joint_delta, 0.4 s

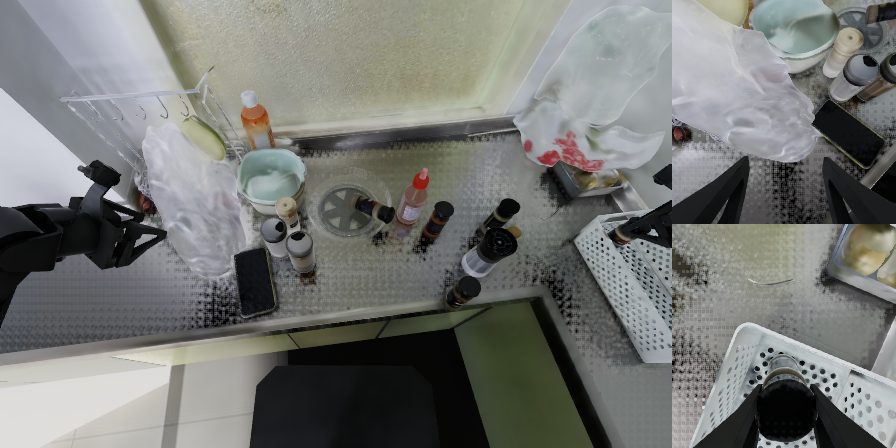R joints -36 58 48 -33 -41 54 21, 512 -587 103, 34 19 -92, 50 -87 0, 36. L joints -9 -40 11 102 47 -35 -59, 461 341 201, 53 -37 -77, -57 -82 0, 55. Torso joints 0. Base. Camera 218 25 639, 49 0 -87, 0 -100 0

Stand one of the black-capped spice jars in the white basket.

R496496500505500499500464 L500500500500500500500501
